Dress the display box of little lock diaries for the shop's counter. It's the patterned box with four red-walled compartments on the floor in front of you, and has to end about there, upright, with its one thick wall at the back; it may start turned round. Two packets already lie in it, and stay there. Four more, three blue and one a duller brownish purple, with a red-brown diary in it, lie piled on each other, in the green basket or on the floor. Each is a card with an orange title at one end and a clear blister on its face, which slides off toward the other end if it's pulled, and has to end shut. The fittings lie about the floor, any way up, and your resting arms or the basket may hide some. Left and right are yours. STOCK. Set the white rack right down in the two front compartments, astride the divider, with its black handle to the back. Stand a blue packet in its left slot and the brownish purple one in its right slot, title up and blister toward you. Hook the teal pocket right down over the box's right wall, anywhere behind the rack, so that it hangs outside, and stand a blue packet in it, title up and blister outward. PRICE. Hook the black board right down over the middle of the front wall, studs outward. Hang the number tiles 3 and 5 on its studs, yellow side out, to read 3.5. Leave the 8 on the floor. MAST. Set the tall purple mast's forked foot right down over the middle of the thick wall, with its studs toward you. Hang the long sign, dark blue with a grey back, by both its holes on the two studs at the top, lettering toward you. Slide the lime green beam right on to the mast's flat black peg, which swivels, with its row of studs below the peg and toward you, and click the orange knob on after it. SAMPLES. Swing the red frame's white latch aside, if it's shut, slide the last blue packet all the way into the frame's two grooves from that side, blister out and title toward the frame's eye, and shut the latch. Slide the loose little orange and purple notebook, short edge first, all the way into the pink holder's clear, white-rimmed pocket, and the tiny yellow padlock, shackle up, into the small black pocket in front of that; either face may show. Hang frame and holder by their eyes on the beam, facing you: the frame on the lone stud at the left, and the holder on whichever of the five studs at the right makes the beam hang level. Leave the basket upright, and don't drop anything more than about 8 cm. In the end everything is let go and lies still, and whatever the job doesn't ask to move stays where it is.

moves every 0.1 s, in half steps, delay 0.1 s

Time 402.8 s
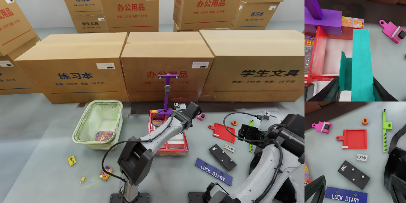C547 R608631325518579558594503467085 L535663362519581556598479497040

R460478540534448483500 L472384477483494438490
R459476541537446483494 L479378479486494435490
R456476541538444482500 L487378482487496434490
R452474540540444480494 L493380487490498434490
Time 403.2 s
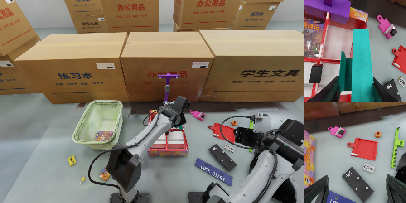C547 R602630329507570571599500490078 L528655357534582546590458508040

R449472540540444480500 L496380490491500432490
R448470538540444480494 L497382494494500432490
R446470537540444480500 L499382499497500432490
R443472537540444480500 L500382500498500434490
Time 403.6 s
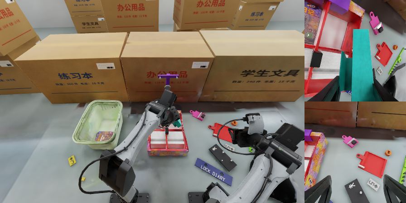C547 R595629333494558581599492513070 L524649355552576538576438520040

R441470534541444482500 L500386500498502434490
R438468534541444482500 L500390500498502434490
R436468533541444482500 L499394499500504435490
R436472530541444482500 L499398499500504435490
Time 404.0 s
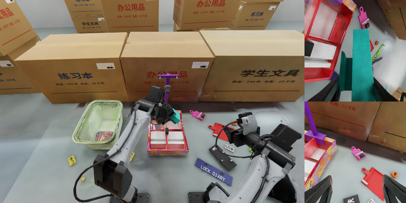C547 R588627337478546586592481533070 L522642354568565534557424532040

R436474527538446482500 L499402499500504435490
R436476524538446482500 L494404500500504438490
R435478523537446483500 L492404500500504441490
R436482524537446486500 L489404500498504442490
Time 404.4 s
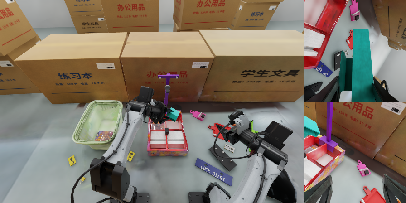C547 R579624340461535585580467550070 L520639354581551530536418544040

R436484521535448487500 L487406496497504443490
R435484520535448487500 L489408494497506449490
R435484520535448487500 L487410493499508453490
R432486520535448487500 L492416494507508462490
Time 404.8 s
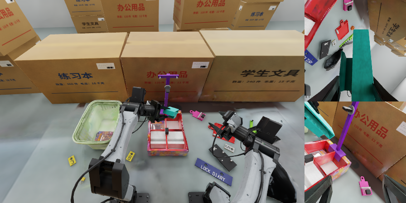C547 R569623344443526578563453562070 L518635354589538527517419557040

R432488517535450487500 L494428494510506470490
R431488516535450487500 L499438496516506479490
R431488516537452489500 L499442496517506483490
R429488517535452490500 L497442497523506486490
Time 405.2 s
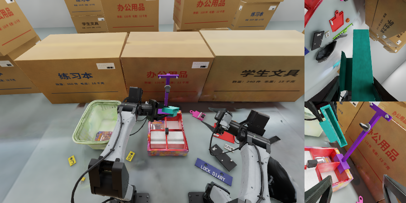C547 R559623347427520566544440567070 L518633353592532525511422561040

R428486516537454489500 L496444499523504489490
R429488514535456490500 L496446499524504490490
R436486513534462491500 L497450500523504491490
R448482510530468493500 L499458499518504493490
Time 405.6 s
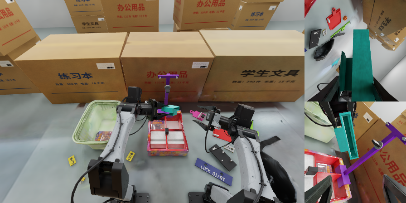C547 R548624349416517551526430566070 L518629353593528525508419558040

R456478507527472496500 L500472500513502496490
R463480506523476497500 L500484503508500497490
R466484503520480497500 L500490503
R470484501517482497500 L500494503
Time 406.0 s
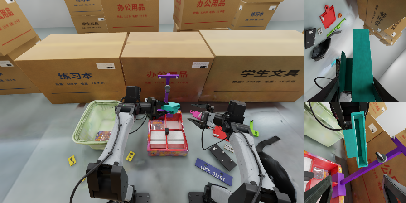C547 R543623350411515544518423561070 L518626353594524525507415553040

R473484501516484499500
R480486503511486500500
R479490501510486501500
R477490503508486500500
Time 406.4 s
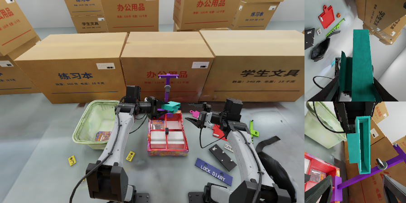C547 R540622351410514541514420558070 L518625353594523526507415553040

R479488501508486500500
R484488501507488501500
R490492499504492501500
R490494496503492503500
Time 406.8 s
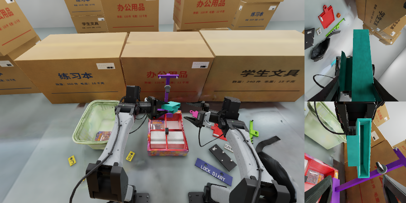C547 R539622351409514539512418556070 L518625353594523526507415553040

R490494496503492503500
R490494496503492503500
R492496497500494503500
R496498499
